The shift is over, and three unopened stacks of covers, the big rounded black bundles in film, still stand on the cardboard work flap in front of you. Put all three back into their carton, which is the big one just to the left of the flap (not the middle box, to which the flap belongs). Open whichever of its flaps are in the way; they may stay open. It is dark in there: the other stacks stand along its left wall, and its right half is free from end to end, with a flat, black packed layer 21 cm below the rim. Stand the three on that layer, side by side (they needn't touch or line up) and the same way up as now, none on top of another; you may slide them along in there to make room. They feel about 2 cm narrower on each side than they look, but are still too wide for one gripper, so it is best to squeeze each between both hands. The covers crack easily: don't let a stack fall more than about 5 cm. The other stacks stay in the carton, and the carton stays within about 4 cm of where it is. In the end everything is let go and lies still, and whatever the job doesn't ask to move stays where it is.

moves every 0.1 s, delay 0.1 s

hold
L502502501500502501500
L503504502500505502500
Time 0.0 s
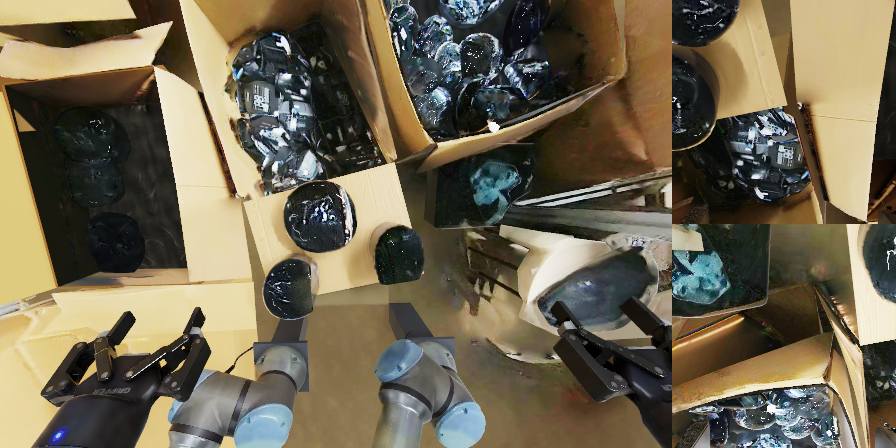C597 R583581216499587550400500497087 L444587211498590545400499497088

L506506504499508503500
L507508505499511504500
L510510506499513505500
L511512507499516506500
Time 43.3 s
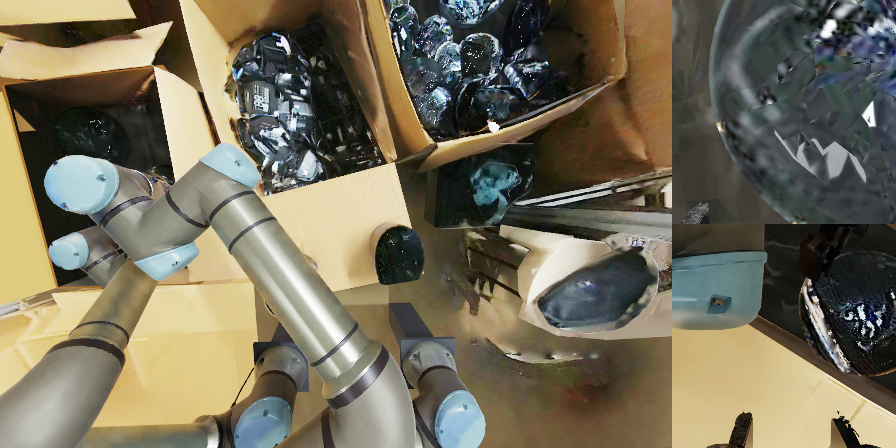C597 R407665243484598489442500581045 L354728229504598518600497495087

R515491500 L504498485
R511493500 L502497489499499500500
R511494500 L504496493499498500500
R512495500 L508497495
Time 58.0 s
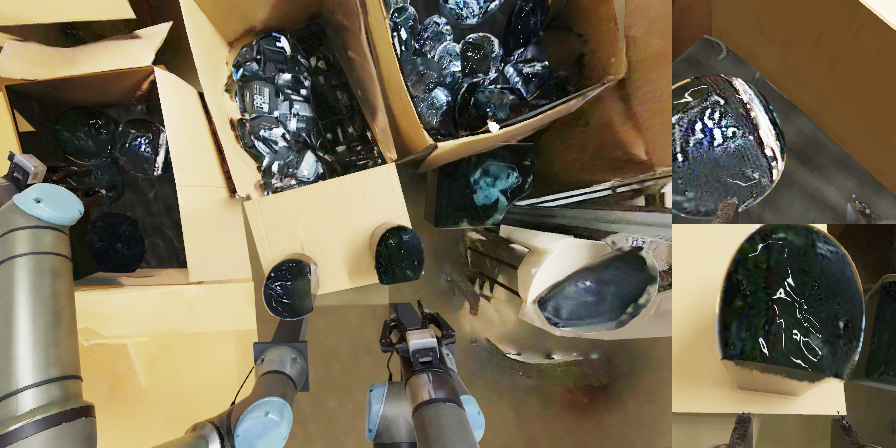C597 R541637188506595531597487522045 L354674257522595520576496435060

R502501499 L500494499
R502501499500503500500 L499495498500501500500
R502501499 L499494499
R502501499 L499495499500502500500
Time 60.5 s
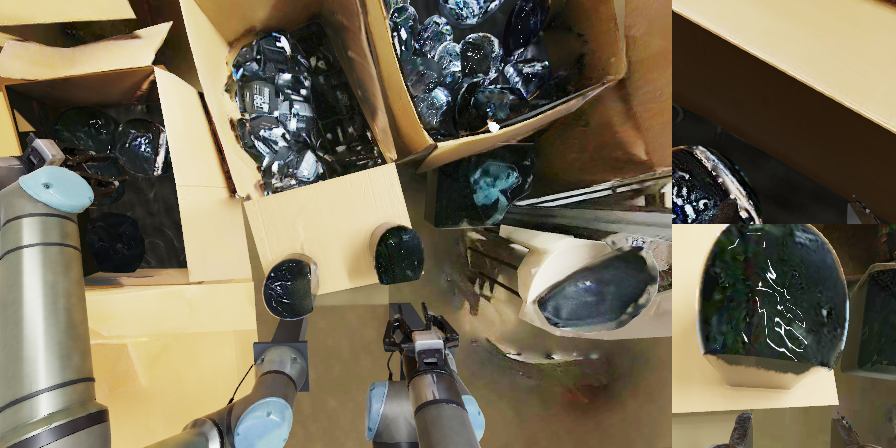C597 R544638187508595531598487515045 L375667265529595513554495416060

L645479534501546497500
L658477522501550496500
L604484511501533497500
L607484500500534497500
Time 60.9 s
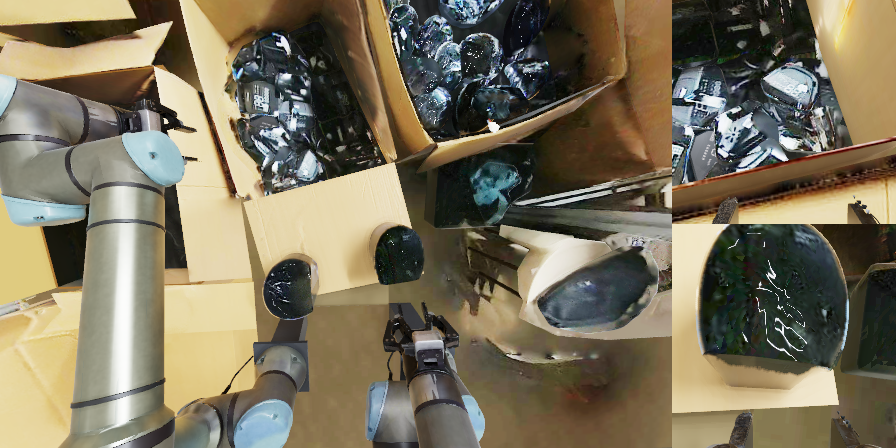C597 R544638187508595531598487515045 L426660276535593495500495400060

L623481489500540496500
L609483489500535496500
L603482479501535495500
L612480466500539494500
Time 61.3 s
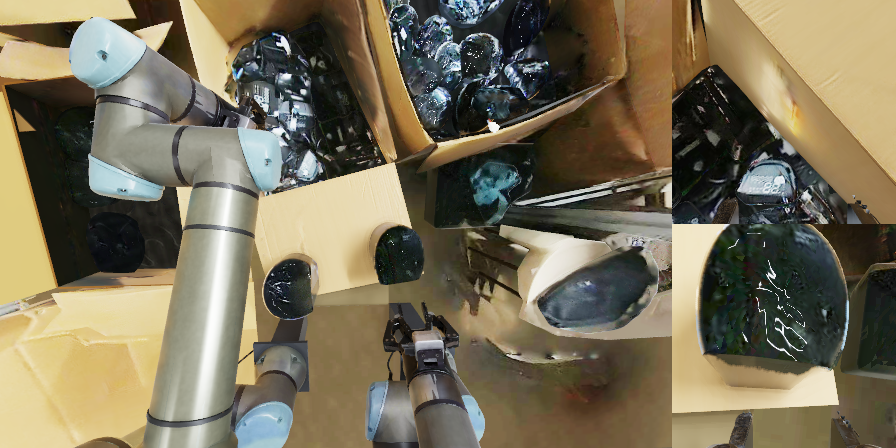C597 R544638187508595531598487515045 L464654273534592480458496409060

L599483469500534495500
L587484462499531495500
L589482453499534495500
L612476434498544493500
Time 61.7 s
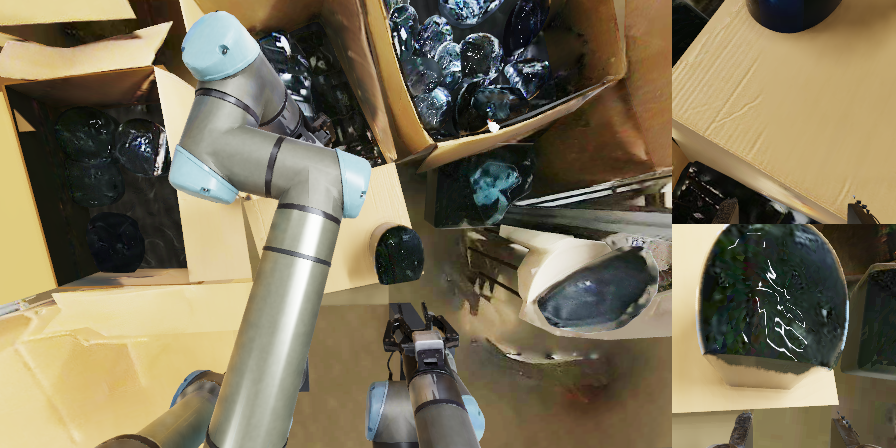C597 R544638187508595531598487515045 L499648260528589465423499436060

L590479437498538494500
L570482444498531494500
L550486456498523495500
L529491473499514497500
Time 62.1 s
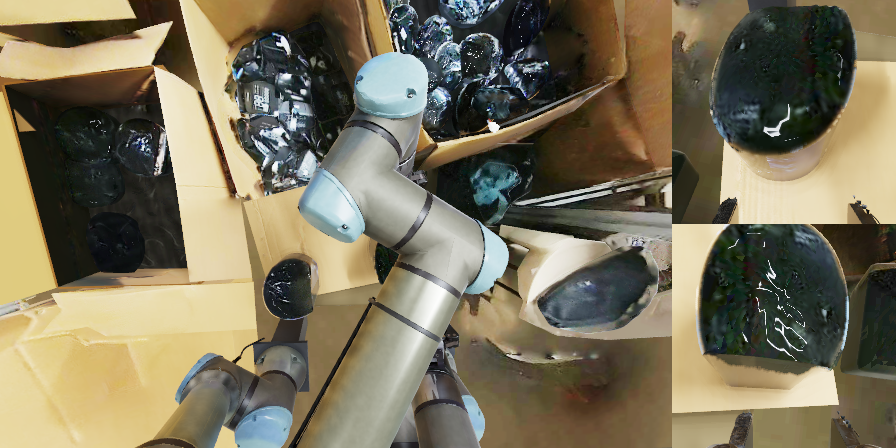C597 R544638187508595531598487515045 L531641238516587452403505477060

L513496489500506499500
L504499497
hold
hold
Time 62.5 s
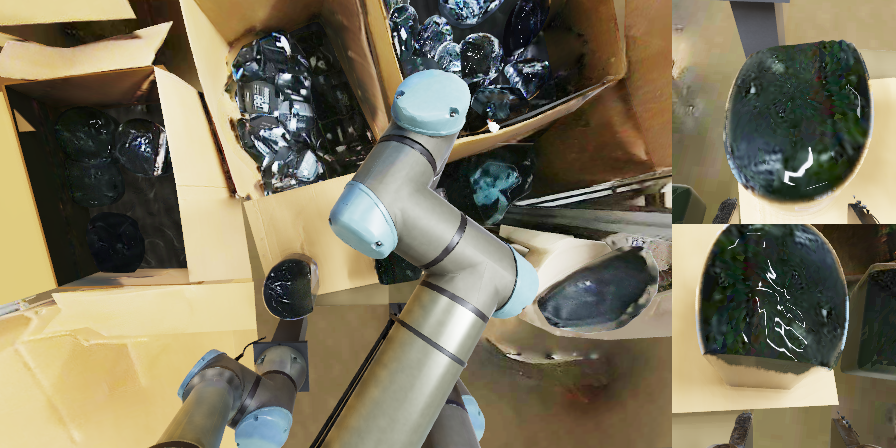C597 R544638187508595531598487515045 L536639233513586451401507485060

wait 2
R500506499500501500500 L501506500
R500512499 L501512500
R499516499 L501517500
R499516500 L501518500
R499516500500501500500 L501518499499501500500
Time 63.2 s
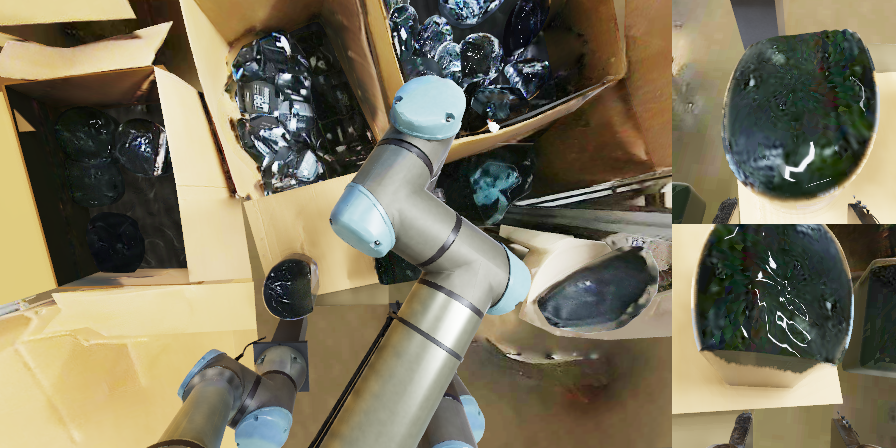C597 R543642187508595531598487514045 L537643233513586451401507485060

R499516500 L501518498
R499516501 L501518497
R499516501 L501517497
R499515501500501500500 L501516498500501500500
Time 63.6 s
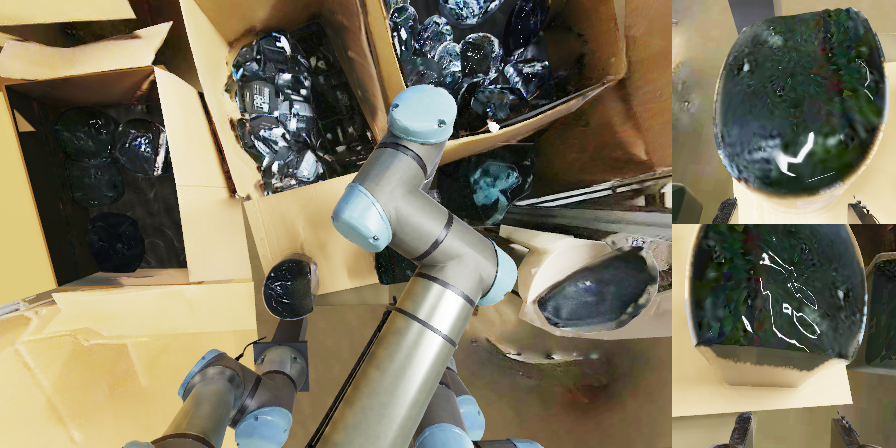C597 R543648187508595531598487513045 L537649233513586451401507486060

R499514501 L501515498
R499511501 L500513498
R499508504 L500510495
R499505506 L501508493
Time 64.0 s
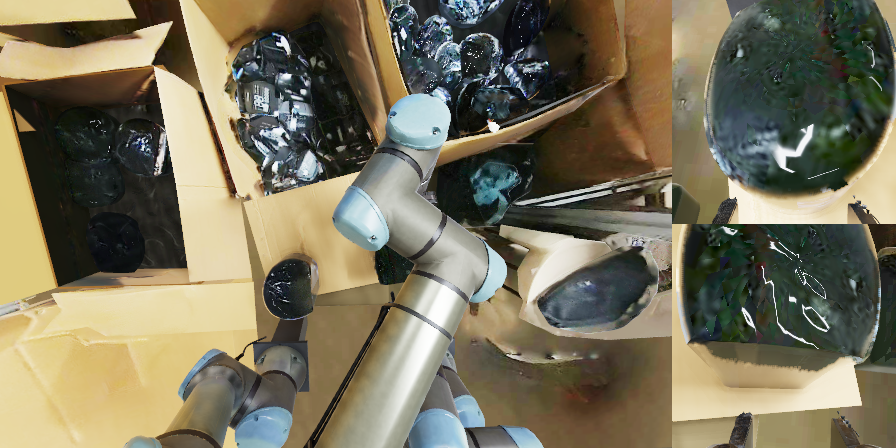C597 R543653188509595531598487512045 L537653232513586451401507487060

R499504507 L502506491
R499504507 L502503492
R499503506 L501502493
R499503506 L501503494
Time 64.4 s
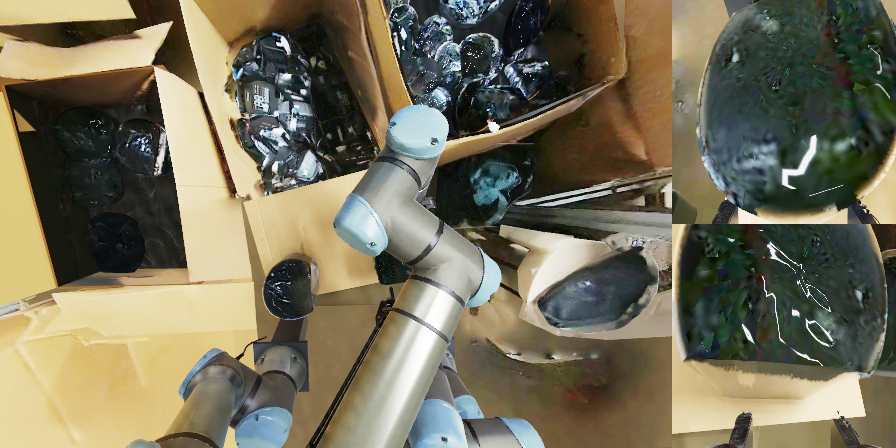C597 R543654190509595531598487512045 L538655229512586451401507487060

R499502505 L501503495
R499502506 L501502495
R499500504 L501501497
R499499504 L501500496
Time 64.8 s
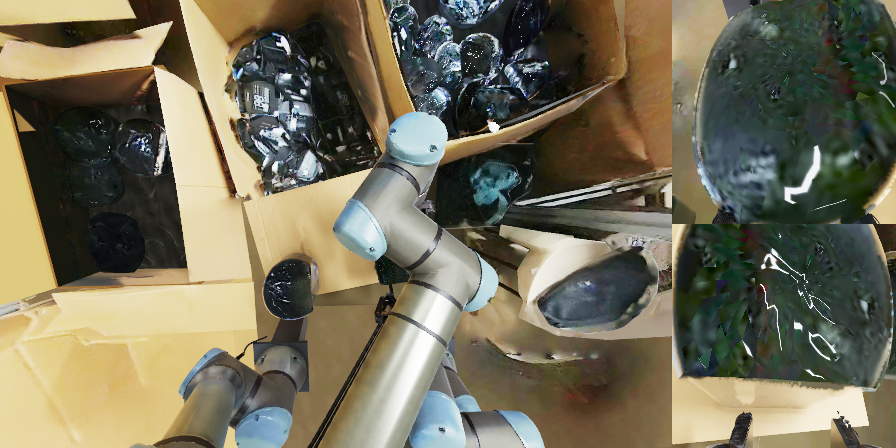C597 R542655192509595530598487512045 L538656227512586451401507487060

R499498503 L501500496
R500499504 L500500495
R500499504 L501500497
R500499504 L501500497
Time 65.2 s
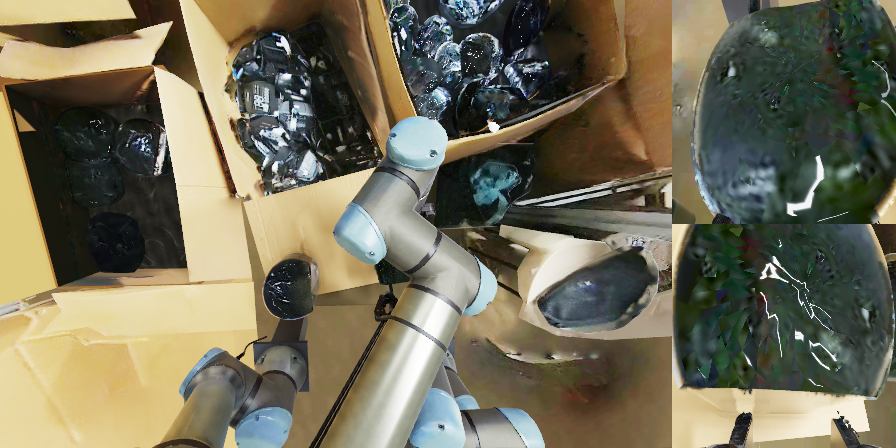C597 R542655193509595531598487512045 L538656226512586451401507487060

R499499504 L501500497
R499499504 L500500497
R499499504 L500500497
R500498503 L501500497
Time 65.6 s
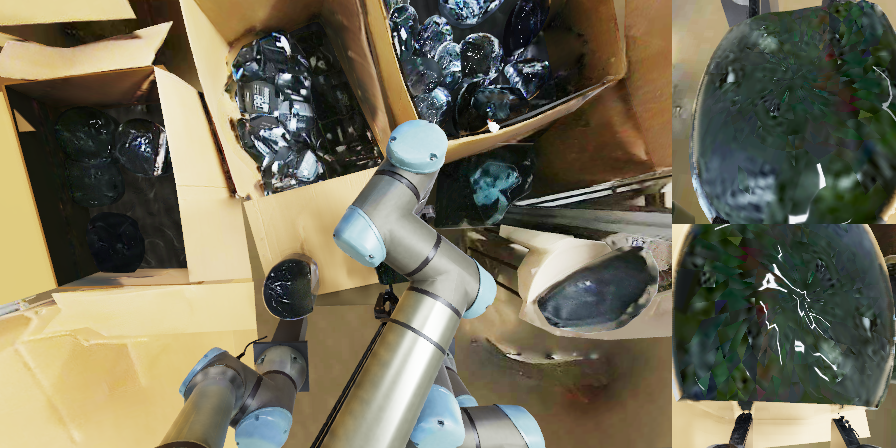C597 R542656194509595530598487512045 L538656225512586451401507487060

R500498503 L501500497
R499499503 L501500497
R499499504 L500500497
R499499504 L501499497
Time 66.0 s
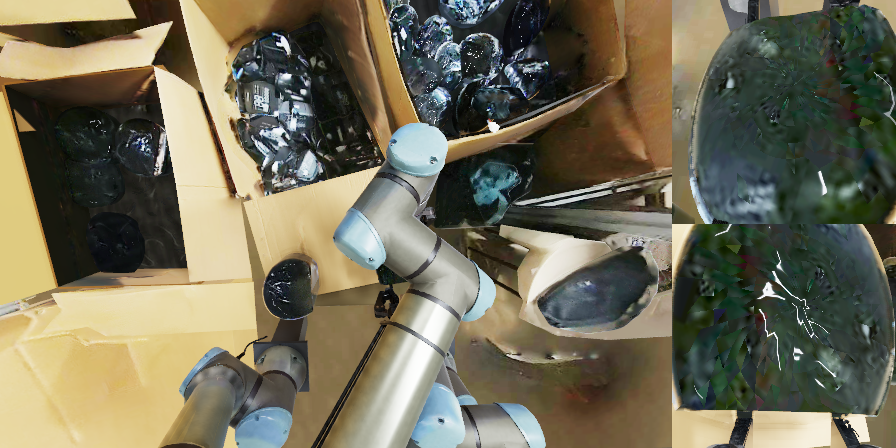C597 R542656195509595530598487512045 L538656224512586451401507487060

R500498504 L501499497
R500498504 L501500497
R500498503 L500500497
R500498502 L500500498
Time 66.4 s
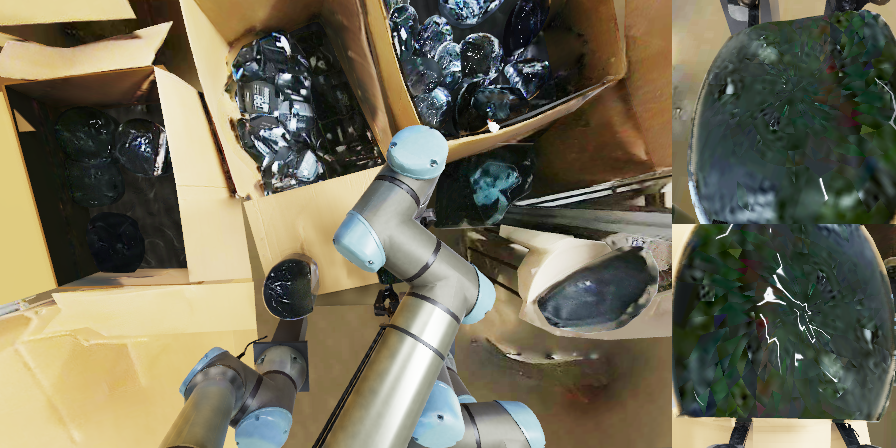C597 R542656196509595530598487513045 L538656224513586451401507487061

R500498502 L500500498
R500498502
R500498502
R500498502
R500498502
R500498502
R500498502
R500498502
R500498502
R500498502
R500498502
R500498502 L501500498
R499498502 L501500498
R498492503 L500494498
R497486504 L498488499
R497486504 L498488499
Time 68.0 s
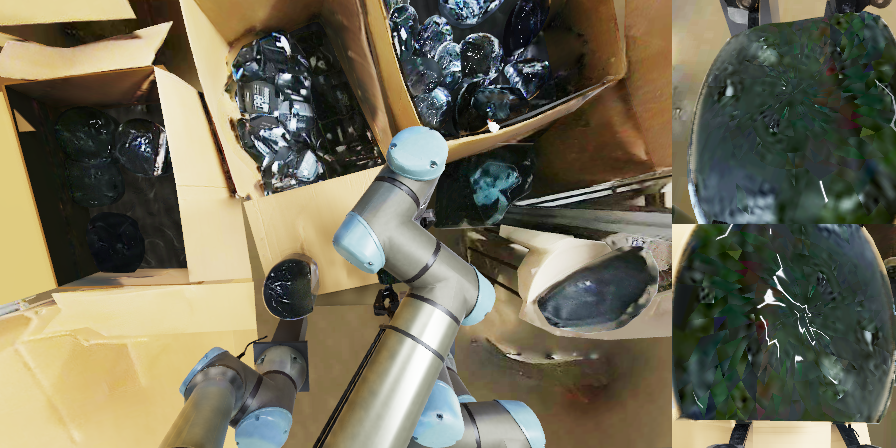C597 R541654196509595530598487513045 L538655223512586451401507487061

R496489506501497501500 L494492501499497500500
R494492507501494501500 L489496502499494500500
R493492508501492501500 L487496502499492500500
R493494507501491500500 L487497501499492500500
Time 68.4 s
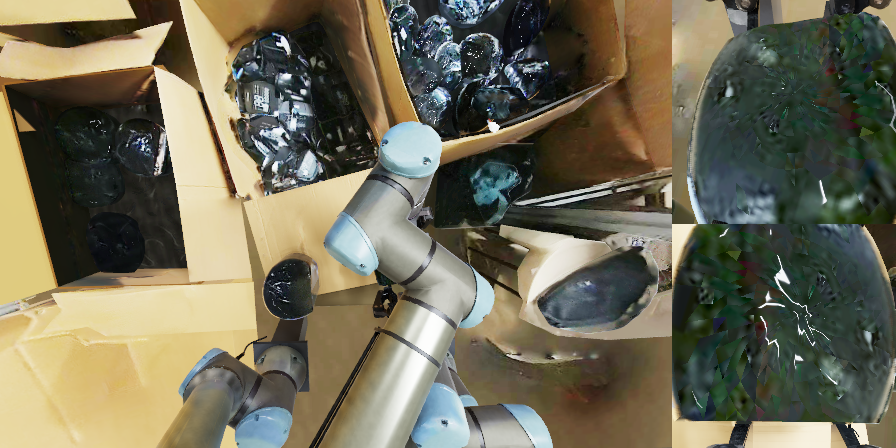C597 R540652197507595530598488517045 L535653224515586451402507483061

R493495508501491500500 L487498501499491500500
R493496509502491500500 L486498502500491500500
R493496509502491500500 L486499502500490500500
R492496509502490500500 L485499502499490500500
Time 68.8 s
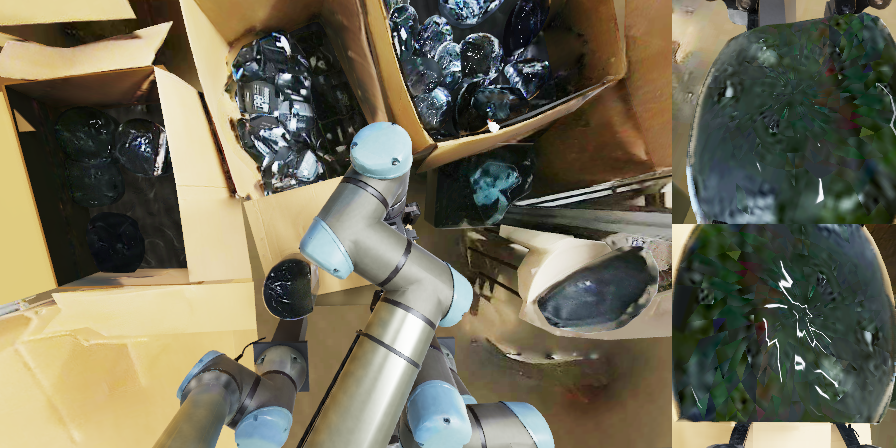C597 R538651199504595531595488527045 L530652226520586454404507472061

R492496508501490500500 L486499501499490500500
R492496509501490501500 L486498501499491499500
R492495509501490501500 L486498501500490499500
R492496510501490501500 L486498501499490499500
